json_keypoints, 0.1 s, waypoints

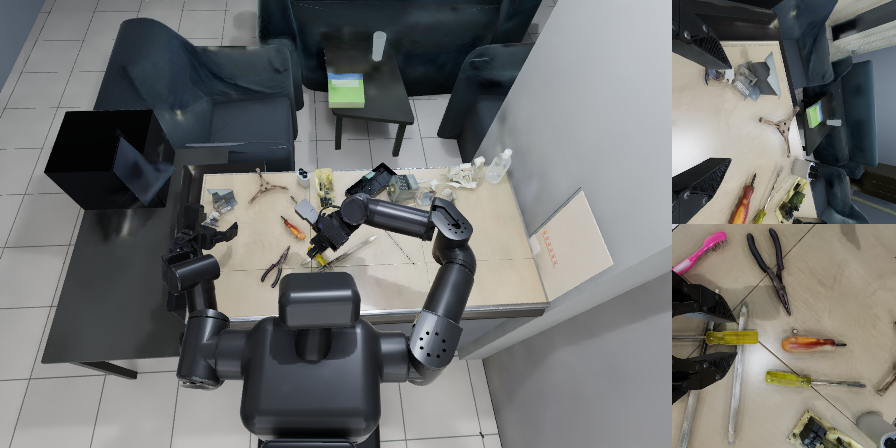R 399 15 72, 18 19 -97, 72 -70 0, 39. L 484 333 114, 78 -23 -59, -28 -96 0, 103. Camera -140 -28 1260, 47 -1 -88, 2 -100 2
{"right": {"points": [377.4, -7.7, 188.4, 377.7, 35.1, 72.5, 419.9, -5.8, 72.4]}, "left": {"points": [391.0, 360.0, 184.2, 466.8, 273.9, 113.4, 501.4, 391.9, 113.8]}}

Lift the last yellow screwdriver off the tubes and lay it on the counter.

{"right": {"points": [377.1, -6.8, 173.4, 377.9, 35.8, 57.5, 419.8, -4.9, 57.5]}}
